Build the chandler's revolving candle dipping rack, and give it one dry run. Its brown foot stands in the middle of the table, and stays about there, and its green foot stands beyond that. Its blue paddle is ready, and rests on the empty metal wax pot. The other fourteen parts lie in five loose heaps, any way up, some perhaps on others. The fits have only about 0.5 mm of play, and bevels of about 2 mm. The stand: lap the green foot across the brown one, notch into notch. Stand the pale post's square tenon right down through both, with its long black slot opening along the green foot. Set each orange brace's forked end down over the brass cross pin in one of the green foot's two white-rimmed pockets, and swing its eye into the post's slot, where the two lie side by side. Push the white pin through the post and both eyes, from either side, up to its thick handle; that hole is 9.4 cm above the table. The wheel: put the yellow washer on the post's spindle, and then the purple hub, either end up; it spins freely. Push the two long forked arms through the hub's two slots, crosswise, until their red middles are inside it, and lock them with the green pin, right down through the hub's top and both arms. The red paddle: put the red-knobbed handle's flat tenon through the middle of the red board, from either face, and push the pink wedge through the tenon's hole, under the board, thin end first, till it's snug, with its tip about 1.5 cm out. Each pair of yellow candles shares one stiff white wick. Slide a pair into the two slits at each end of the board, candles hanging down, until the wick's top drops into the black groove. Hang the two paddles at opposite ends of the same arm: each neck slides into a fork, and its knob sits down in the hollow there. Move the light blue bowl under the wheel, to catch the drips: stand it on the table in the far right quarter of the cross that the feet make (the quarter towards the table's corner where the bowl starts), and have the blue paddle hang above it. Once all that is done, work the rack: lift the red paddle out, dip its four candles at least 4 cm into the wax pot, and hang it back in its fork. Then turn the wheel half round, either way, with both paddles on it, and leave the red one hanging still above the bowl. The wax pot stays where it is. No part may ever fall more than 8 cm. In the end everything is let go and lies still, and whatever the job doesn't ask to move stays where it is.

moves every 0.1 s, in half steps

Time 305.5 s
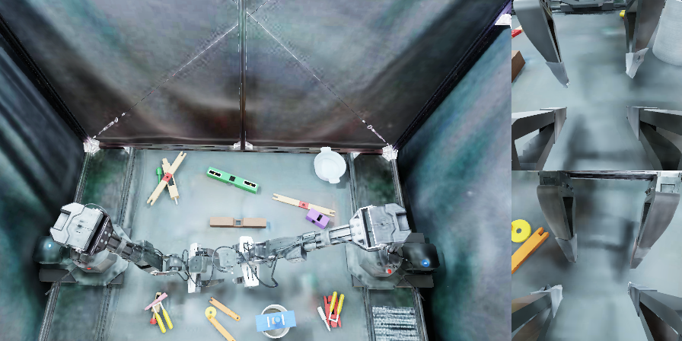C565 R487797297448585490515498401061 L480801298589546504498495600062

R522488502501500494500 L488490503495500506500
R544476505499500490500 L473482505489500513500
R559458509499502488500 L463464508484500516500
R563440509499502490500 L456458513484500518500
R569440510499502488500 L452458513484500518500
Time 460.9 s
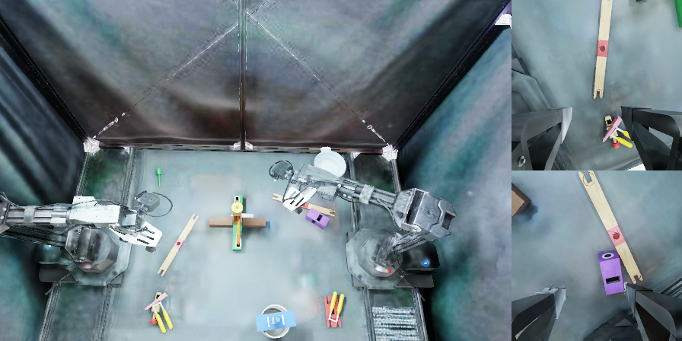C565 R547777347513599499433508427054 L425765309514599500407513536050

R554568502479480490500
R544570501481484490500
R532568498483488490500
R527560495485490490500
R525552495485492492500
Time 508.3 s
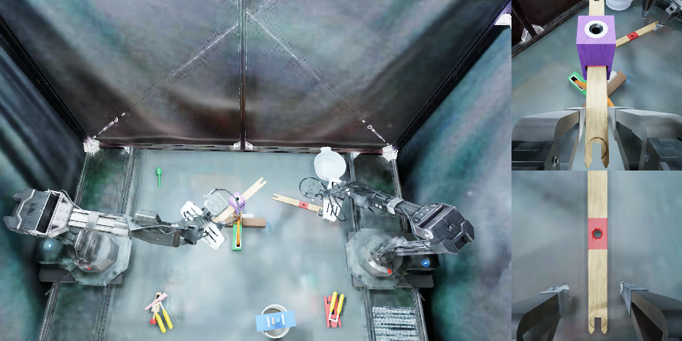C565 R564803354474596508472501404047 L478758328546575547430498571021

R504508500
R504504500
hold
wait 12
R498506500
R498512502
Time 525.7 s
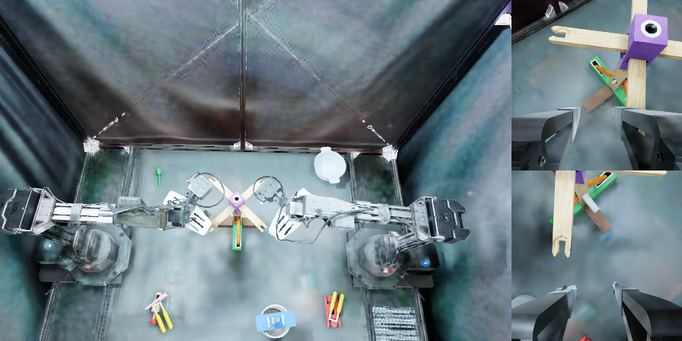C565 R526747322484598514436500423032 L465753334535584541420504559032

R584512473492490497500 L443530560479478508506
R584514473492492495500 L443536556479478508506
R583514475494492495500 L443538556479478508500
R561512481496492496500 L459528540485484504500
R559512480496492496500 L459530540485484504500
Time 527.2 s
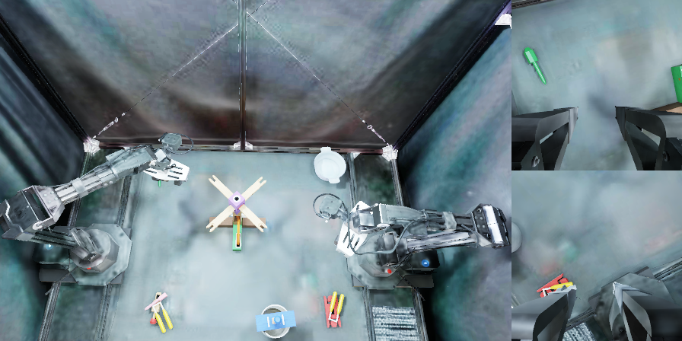C565 R566748311483599502448493415032 L436772365514598517403509523038

R536518488497496494500 L460540538485484506500
R519516492497498494500 L462538536485484506500
R509516495499498492500 L461542542483484504500
R504516496499498492500 L454546553481480506500
R504516496499498494500 L465534542485484504500
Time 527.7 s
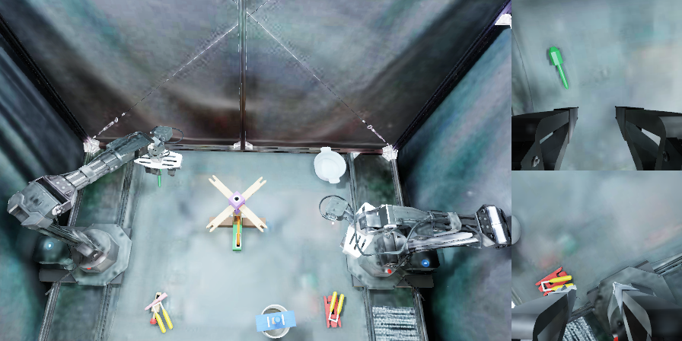C565 R569748310483599501449493414032 L428780374508599508401507511038

R502516496499498494500 L468536539483484504500
R502514496499498494500 L465540542481482504500
R500510498 L456548549479478504500
R500508500 L466536538486484502500
R500506500 L472536531488486503500
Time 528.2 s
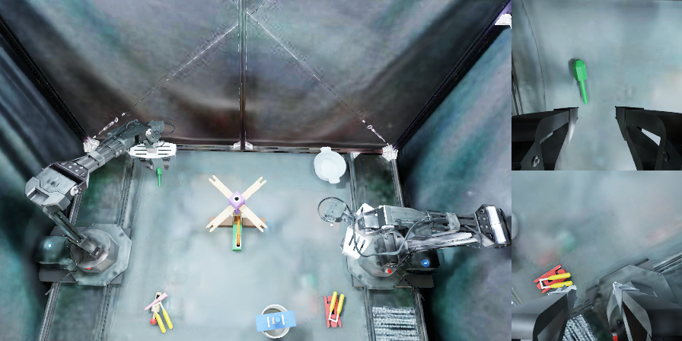C565 R569750309486599500450493413032 L419789384504600496400504497038

L479536528488488503500
L477538524488488503500
L477532522490488503500
L482524520492490501500
L490516513494494501500
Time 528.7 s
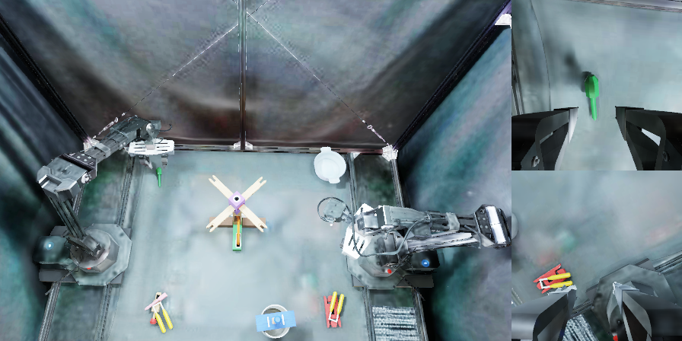C565 R569750309486599500450493414032 L415796388502599489400501490038

L495514506496494500500
L498514504
L498516504
L494518503496496500500
L494518501
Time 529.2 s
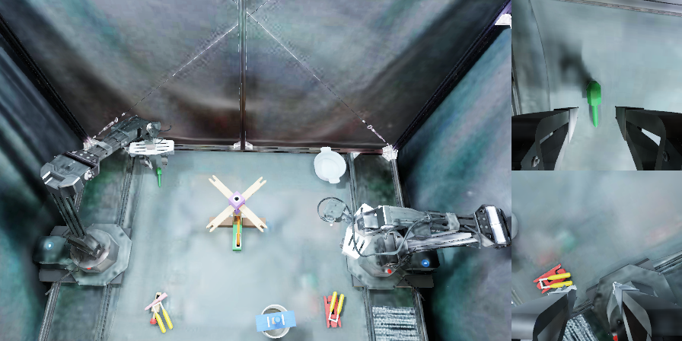C565 R569750309486599500450493414032 L414799389502599487401500489038

L494518501496496502500
L496512502
L498506500
hold
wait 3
L500506502
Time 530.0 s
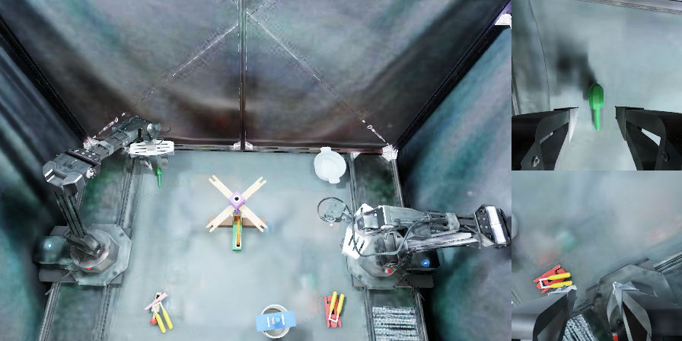C565 R569750309486599500450493414032 L413801389501599486401499488038

L500514500
L500514500
L498514498
L496516496
L497516494
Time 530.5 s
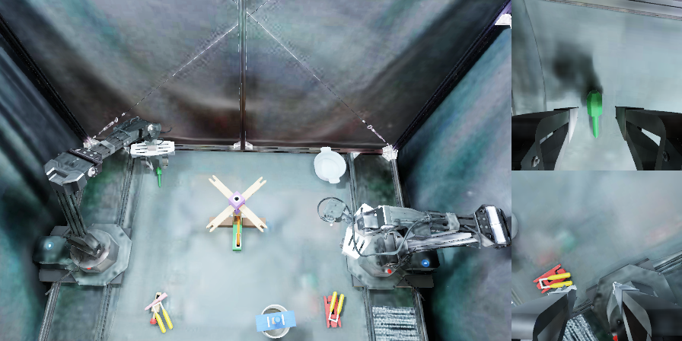C565 R569750309486599500450493414032 L414803390502599487401500488038

L497518490
L497520490
L497518490
L495520487
L497520490
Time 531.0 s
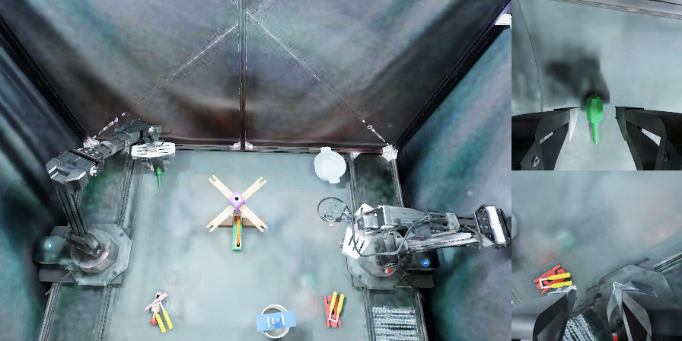C565 R569750309486599500450493414032 L414806390502599487401500487038

L497518490
L497516488
L497516490
L497514490
L497510490
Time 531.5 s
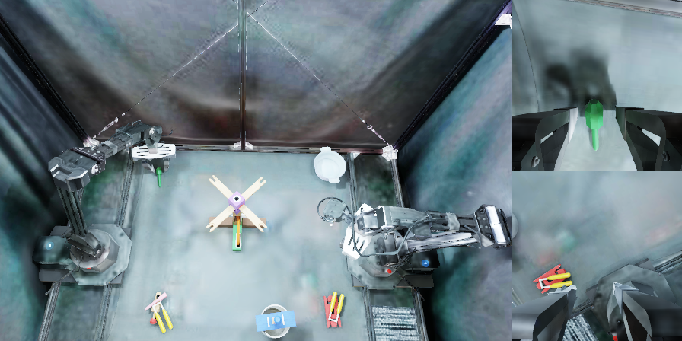C565 R569750309486599500450493414032 L414808390502599487401500487038

L497506490
L495506489
L497504492
L499502494
hold
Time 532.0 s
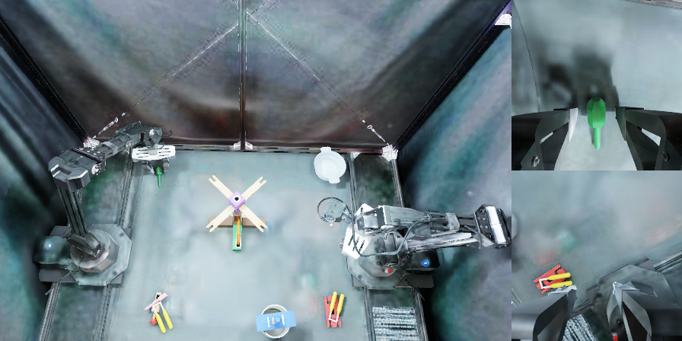C565 R569750309486599500450493414032 L413809389501599486401500487038

hold
hold
hold
L500500500500500498462
L500498502502500498462
L500498502502500500477
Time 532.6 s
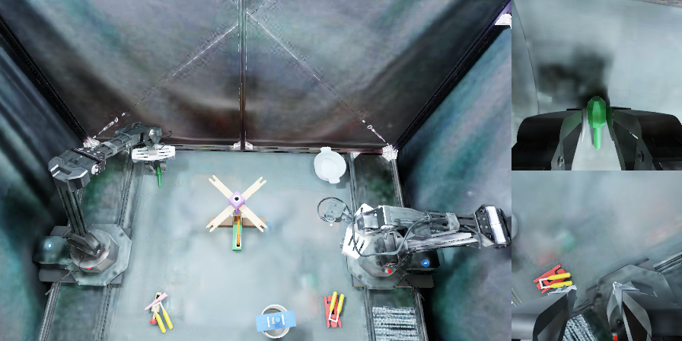C565 R569750309486599500450493414032 L413809389502599486401500486016

L500498500500500500485
L500498502502500500485
L500498502500500500485
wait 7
L502484502
L504470502
L506450501504502496490
L512434501509506493490
